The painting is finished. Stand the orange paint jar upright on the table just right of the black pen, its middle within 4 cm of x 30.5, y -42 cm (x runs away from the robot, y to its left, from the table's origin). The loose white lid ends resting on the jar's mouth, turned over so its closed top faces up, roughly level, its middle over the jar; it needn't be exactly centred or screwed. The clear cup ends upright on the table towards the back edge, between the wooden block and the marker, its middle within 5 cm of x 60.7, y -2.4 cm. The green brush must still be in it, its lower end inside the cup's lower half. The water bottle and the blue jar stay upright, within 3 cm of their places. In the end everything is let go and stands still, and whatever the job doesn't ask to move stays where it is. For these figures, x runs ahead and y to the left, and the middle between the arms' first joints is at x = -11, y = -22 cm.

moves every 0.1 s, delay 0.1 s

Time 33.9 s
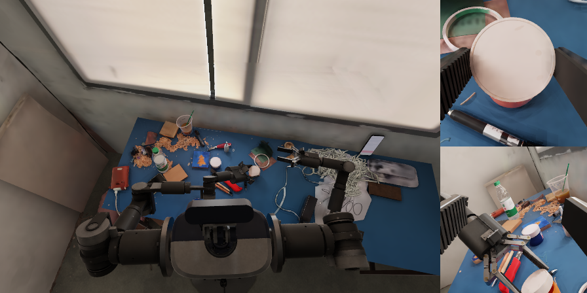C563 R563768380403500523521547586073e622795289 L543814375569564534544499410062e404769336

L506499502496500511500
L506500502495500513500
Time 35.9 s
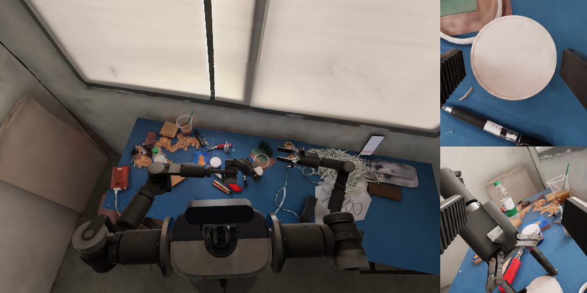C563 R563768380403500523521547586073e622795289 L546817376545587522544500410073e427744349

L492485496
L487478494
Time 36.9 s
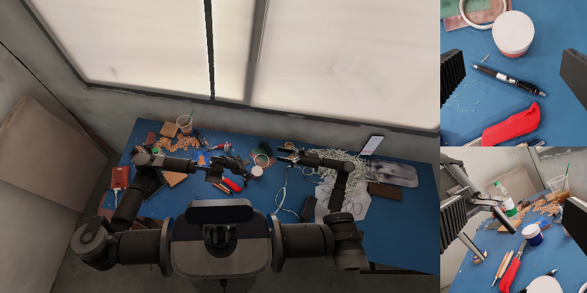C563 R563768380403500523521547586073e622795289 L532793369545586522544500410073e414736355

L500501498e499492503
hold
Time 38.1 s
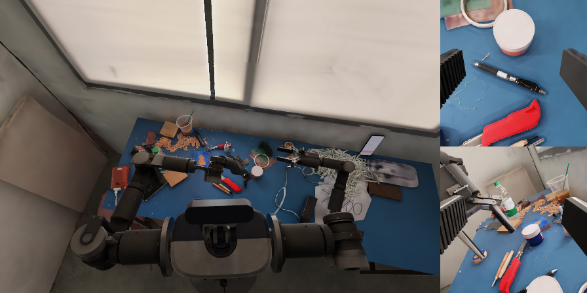C563 R563768380403500523521547586073e622795289 L531793369545587522544500410073e414734356

hold
hold
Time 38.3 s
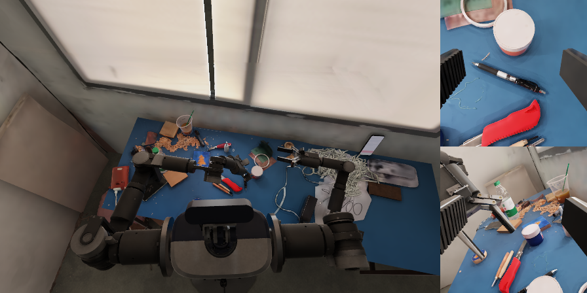C563 R563768380403500523521547586073e622795289 L531793369545587522544500410073e414734356

hold
hold
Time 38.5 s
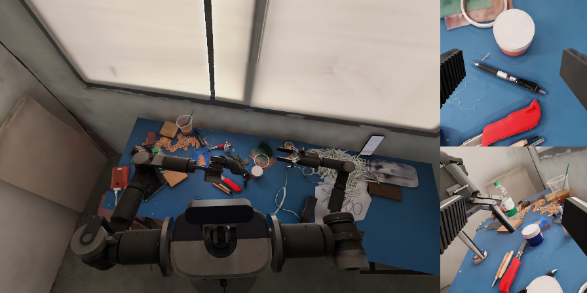C563 R563768380403500523521547586073e622795289 L531793369545587522544500410073e414734356

hold
hold
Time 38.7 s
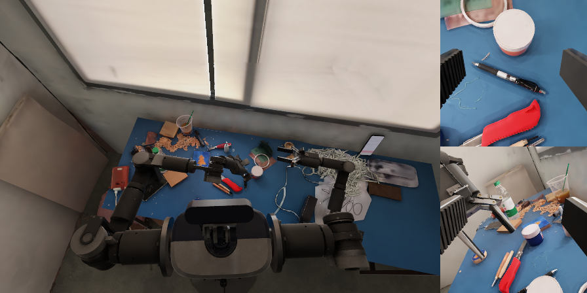C563 R563768380403500523521547586073e622795289 L531793369545587522544500410073e414734356

done
